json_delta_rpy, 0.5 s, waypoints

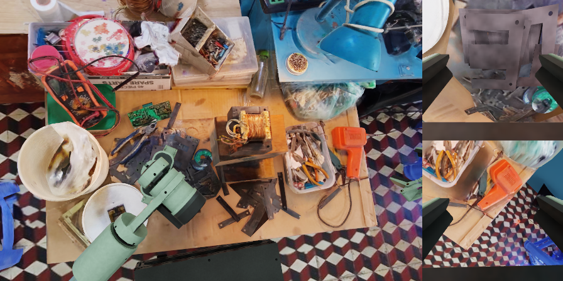R 417 -441 267, 30 2 -95, 63 -76 18, 75. L 487 133 77, 4 -3 -100, 86 -51 5, 75. Camera 440 129 907, 15 -17 -97, -15 -98 15

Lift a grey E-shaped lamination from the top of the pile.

{"right": {"position": {"x": 0.0, "y": 0.1, "z": 0.1}}, "left": {"position": {"x": 1.9, "y": -6.0, "z": -45.3}, "rotation": {"roll": -0.1, "pitch": -0.6, "yaw": -0.6}}}
